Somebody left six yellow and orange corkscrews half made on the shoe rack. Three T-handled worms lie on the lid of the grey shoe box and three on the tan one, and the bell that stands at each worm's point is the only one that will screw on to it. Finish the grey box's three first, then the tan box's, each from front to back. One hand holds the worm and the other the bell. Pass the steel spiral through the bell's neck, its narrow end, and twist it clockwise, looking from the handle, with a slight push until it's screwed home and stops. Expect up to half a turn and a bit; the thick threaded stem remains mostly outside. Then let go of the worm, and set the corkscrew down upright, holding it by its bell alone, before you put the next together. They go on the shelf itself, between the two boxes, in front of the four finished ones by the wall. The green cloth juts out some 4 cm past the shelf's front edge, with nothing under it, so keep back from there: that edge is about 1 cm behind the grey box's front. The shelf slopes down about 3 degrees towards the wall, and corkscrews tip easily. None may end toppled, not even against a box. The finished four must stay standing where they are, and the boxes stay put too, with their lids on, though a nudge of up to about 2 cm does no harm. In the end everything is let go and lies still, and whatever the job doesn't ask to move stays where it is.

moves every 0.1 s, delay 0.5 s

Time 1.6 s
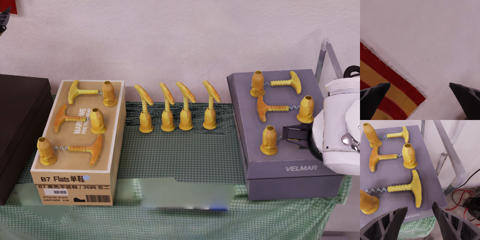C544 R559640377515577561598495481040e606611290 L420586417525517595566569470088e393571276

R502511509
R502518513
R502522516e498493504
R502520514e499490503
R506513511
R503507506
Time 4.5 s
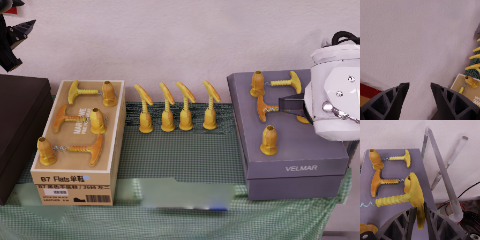C544 R558629388522569569598481488014e603600295 L440591404533539586550570449037e396564273

R468491491514481471490 L554510470489514509500
R468492490514481472490 L552510472489513509500
R469493490514481472490e495476500 L549509474489513508500
R470493490514482472490e492465499 L539507480492510506500
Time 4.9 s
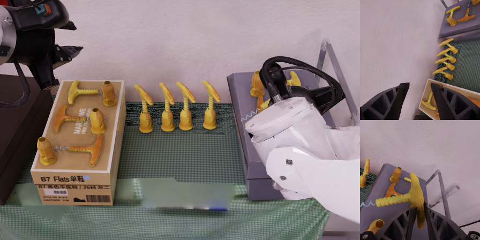C544 R545620387523542588582443505014e600596297 L461595391540558571529566431037e402556274

R471490491515482470490 L529505485495507504500
R470492491514482470490 L515503492497504502500
R471492491514482471490 L505501498
R471491491515482471490e473449494
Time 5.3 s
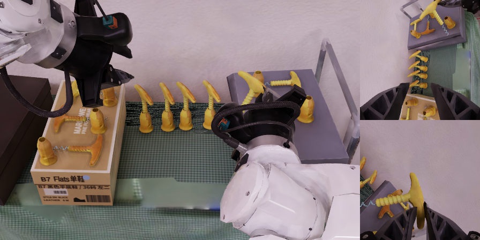C544 R530615383506511599544410507014e598590298 L485600377544575549504553416037e413548277

R472491492515483471490e466446492
R473490493515483471490
R475490494515483472490
R481492496512487477490
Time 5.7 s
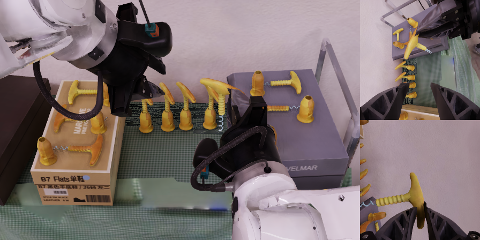C544 R516610380478492597501400492014e592575297 L492601373544579543496549413037e419546280

R486493497510491483490
R492496498505495491490
Re491494498
hold
